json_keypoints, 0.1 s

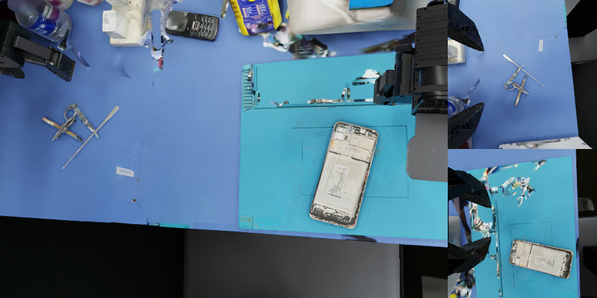R 297 -275 95, -1 1 -100, 6 100 1, 60. L 348 332 117, -18 1 -98, 11 99 -1, 95. Camera 156 -204 848, 9 28 -96, 2 -96 -28
{"right": {"points": [298.1, -275.5, 214.9, 294.7, -315.0, 94.7, 299.5, -234.7, 95.2]}, "left": {"points": [368.6, 331.1, 235.1, 353.7, 388.9, 116.3, 341.4, 275.0, 117.6]}}

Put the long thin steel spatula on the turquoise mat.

{"right": {"points": [280.5, -273.3, 207.4, 280.7, -313.5, 87.6, 280.2, -233.9, 87.3]}, "left": {"points": [331.6, 327.9, 223.4, 352.1, 381.1, 103.3, 295.8, 281.3, 104.1]}}
